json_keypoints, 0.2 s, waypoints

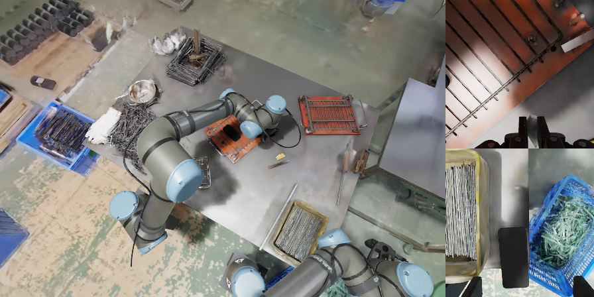R 237 -569 206, 0 0 -100, 0 -100 0, 88. L 600 -62 82, 0 0 -100, 52 -85 0, 13. Camera 88 -125 1150, 32 18 -93, 50 -86 0
{"right": {"points": [236.9, -569.6, 325.9, 236.8, -515.4, 206.1, 237.1, -623.0, 205.7]}, "left": {"points": [600.6, -61.5, 201.9, 609.0, -75.9, 81.9, 591.8, -47.8, 81.9]}}

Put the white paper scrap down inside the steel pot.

{"right": {"points": [236.5, -569.7, 325.5, 236.5, -515.5, 205.7, 236.7, -623.1, 205.3]}, "left": {"points": [593.6, 15.5, 207.6, 597.2, 5.9, 87.6, 586.8, 23.0, 87.6]}}
